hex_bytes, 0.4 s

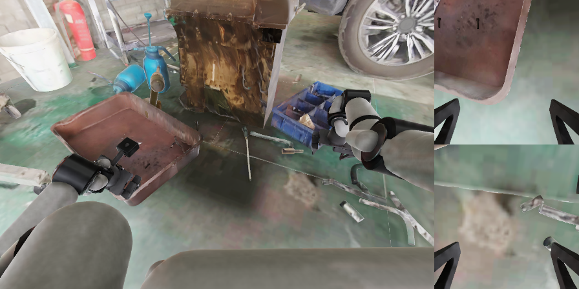R 386 575 517, 5 99 13, 95 -1 -30, 89. L -286 530 385, 4 86 50, 87 22 -45, 89. Base. Camera 746, -1 71 71, 100 2 0

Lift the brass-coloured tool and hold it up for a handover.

80080080080080080002680080080080080080002490180E7EC
